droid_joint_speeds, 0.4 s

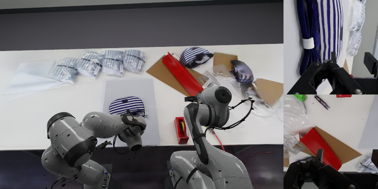R joints -4 -64 -8 -160 -4 126 -8, 347 -367 398, 49 -1 -87, 4 100 1, 89. L joints -23 0 -28 -157 106 123 -66, 405 67 147, 89 17 -42, 41 7 91, 57. Camera -153 -30 1205, 57 -1 -82, -5 -100 -2

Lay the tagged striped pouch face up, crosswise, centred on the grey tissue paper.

[0.00, 0.00, 0.00, 0.00, 0.00, 0.00, 0.00, 0.00, 0.01, 0.00, -0.01, 0.00, 0.01, 0.00, -0.01, 0.35]
